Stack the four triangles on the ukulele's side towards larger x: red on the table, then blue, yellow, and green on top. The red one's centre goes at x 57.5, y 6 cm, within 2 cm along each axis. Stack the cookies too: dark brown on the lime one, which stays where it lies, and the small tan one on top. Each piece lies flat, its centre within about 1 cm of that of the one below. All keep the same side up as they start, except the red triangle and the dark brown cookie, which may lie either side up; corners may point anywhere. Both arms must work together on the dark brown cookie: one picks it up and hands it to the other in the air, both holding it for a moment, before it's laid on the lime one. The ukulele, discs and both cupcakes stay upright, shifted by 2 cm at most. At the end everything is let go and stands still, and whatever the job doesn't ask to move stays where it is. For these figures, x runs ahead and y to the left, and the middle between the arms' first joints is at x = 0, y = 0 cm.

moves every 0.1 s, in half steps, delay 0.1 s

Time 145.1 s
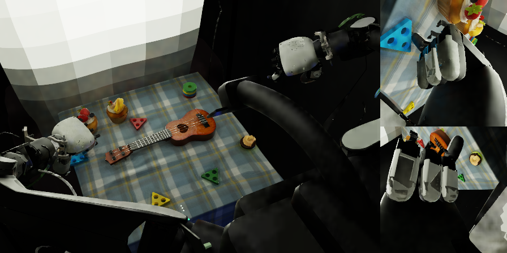C546 R575674469500600501600501499057 L425710421504600505555494583052

L504510500
L504510500
L504510500
L504510500
L504510500
L504510500
L504510500
L504510500
L505510498
L505508498
L504508500
L503508499
L503510499497500501495
L503512499497500501495
L503512499497500501495
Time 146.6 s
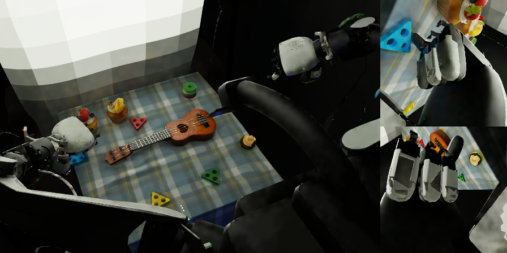C546 R575674469500600501600501499057 L426711422504600506555493583050

L503512497497502501495
L502512496497502501495
L501510494497500503495
L501510494497500503495
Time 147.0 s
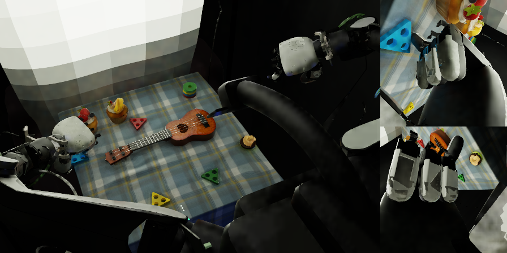C546 R575674469500600501600501499057 L426711422505600506555492583045

L498510495497500503495
L498510495497500503495
L498510495497500503495
L498510495497500503495
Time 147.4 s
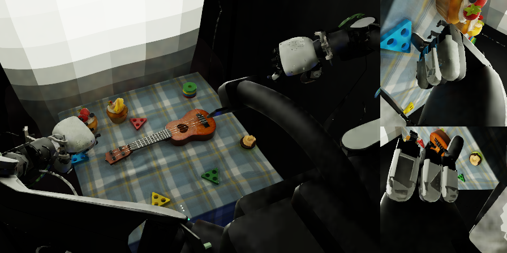C546 R575674469500600501600501499057 L426711422505600506555492583045

L498510495497500503507
L498510495
L498510495
L498510495
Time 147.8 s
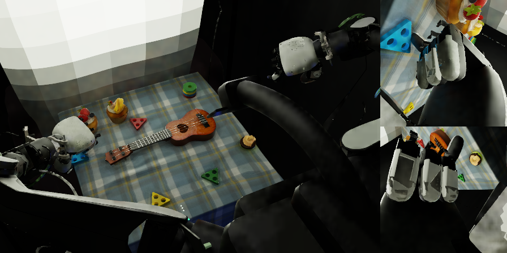C546 R575674469500600501600501499057 L426711422505600506555492583045

L500508496
L500506496
L499500497
L499494497
L499486497
L499480497
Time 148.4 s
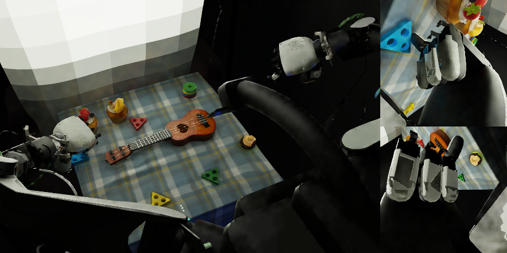C546 R575674469500600501600501499057 L426711422503600505555494583045

L498482499
L499484502
L499488502
L499490502
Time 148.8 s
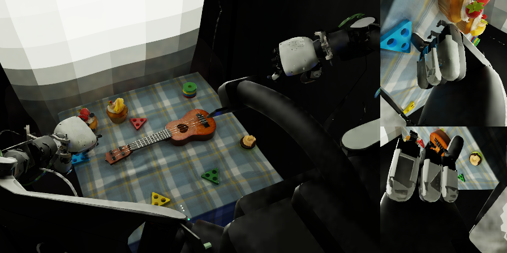C546 R575674469500600501600501499057 L426710421502600503556496583045

L499490502
L499488502
L498488504
L498488504
L498488504
L498490504
L498490504
L498490504
L499488502
L497482501
L497474503
L497464503
L496454505
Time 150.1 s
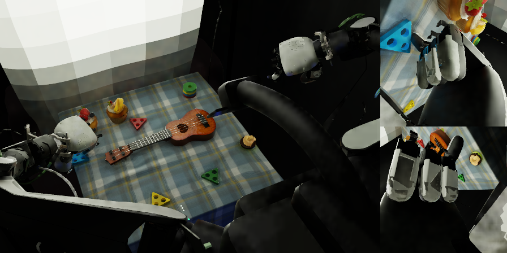C546 R575674469500600501600501499057 L427709421502600502556497583045

L497464503
L494474504
L495486502
L497488501
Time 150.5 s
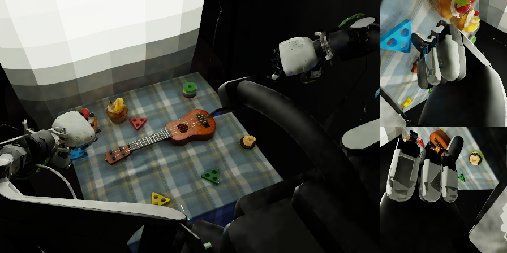C546 R575674469500600501600501499057 L426705421502600503556496583045

L499488502
L499490502
L497490501
L497490501
L497488501
L499488502
L497488501
L499490502
L497490501
L527464523503508497500
L554438546503514497500
L568432563509514495500
L566444562511512494500
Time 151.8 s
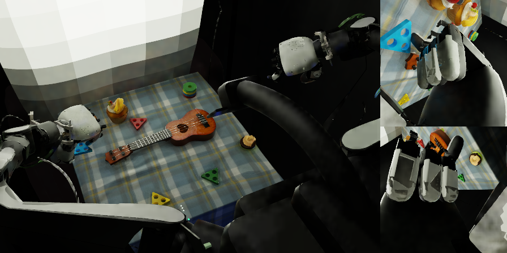C546 R575674469500600501600501499057 L431700425501600501560498580045

L566462553507514494500
L568476550504514495500
L570480555504514495500
L568486554504514495500
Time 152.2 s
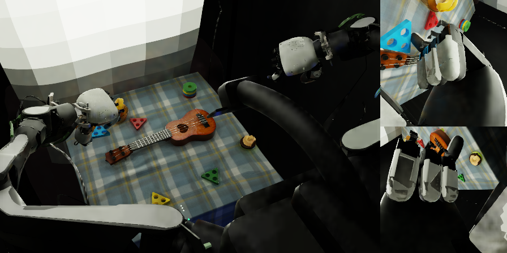C546 R575674469500600501600501499057 L443696434502600504567496575045

L568494554504514495500
L569500551502514495500
L565504546502512496500
L547500532502510496500
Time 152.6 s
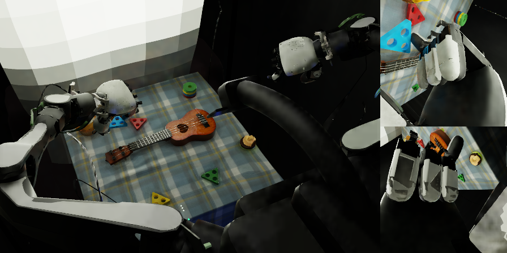C546 R575674469500600501600501499057 L454696444503600505572494569045

L537502525502508496500
L531504523502508496500
L525504522502506496500
L522504519
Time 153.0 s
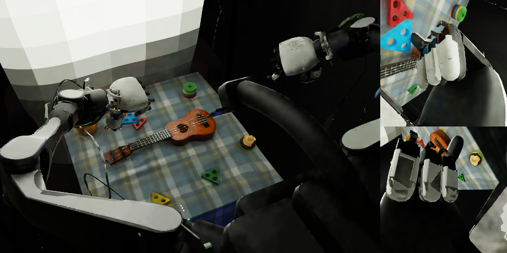C546 R575674469500600501600501499057 L460698449504600505575494566045

L522502514501506498500
L517500510
L513498510
L511498509502504496500
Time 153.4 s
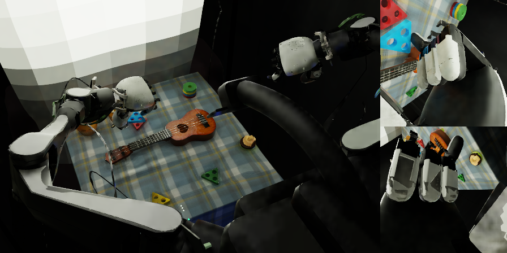C546 R575674469500600501600501499057 L464699451505600505577493564045

L511500509
L509500509
L506496505
L504494502
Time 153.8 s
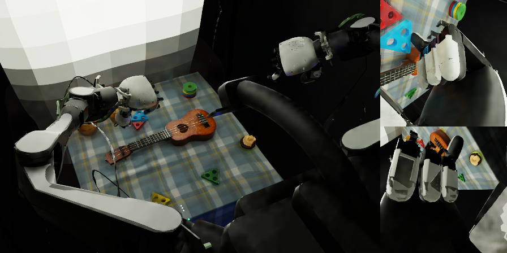C546 R575674469500600501600501499057 L466700453505600506578493563045

L500492500
L498492499
L498492499
L498494499
L498494499
L498494499
L496494498
L496494498
L498494499
L498496499
L498496499
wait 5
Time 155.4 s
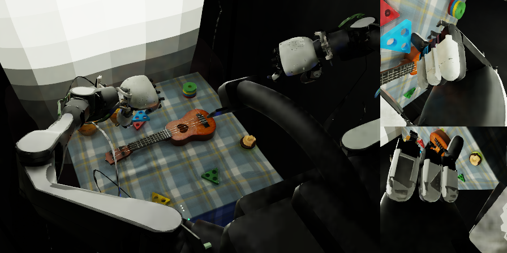C546 R575674469500600501600501499057 L467700453506600505578492562045

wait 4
L494514508501498503500
L489524515502496505500
L488530517499494506500
L497526512
L501520512
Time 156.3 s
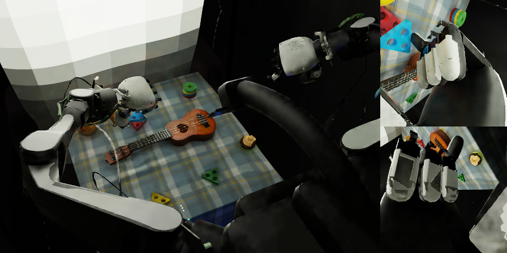C546 R575674469500600501600501499057 L464702455503600507576493564045

L499518513
L497516512
L499512506
L503512503
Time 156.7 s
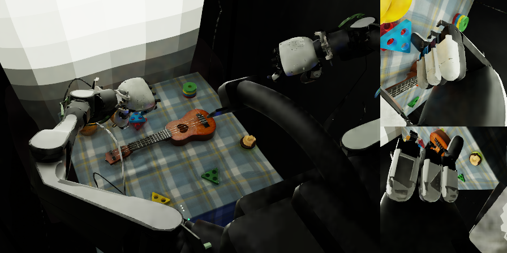C546 R575674469500600501600501499057 L463705457502600507576494565045

L504516500
L504512500
L504510500
L504508500
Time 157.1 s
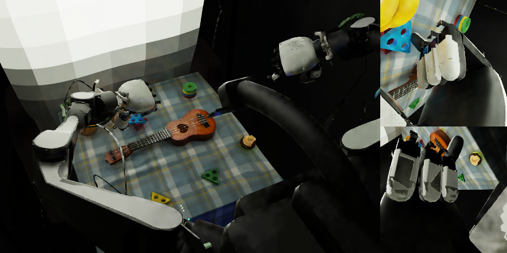C546 R575674469500600501600501499057 L463707457503600506576494565045

L504508500
L503506499
L502504501
hold
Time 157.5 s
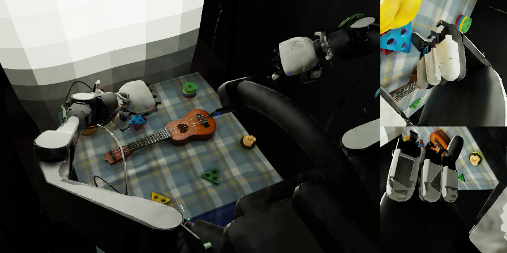C546 R575674469500600501600501499057 L463708457503600506576494565045

hold
L504502500
L504502500
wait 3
L503504499
L500502500502500501514
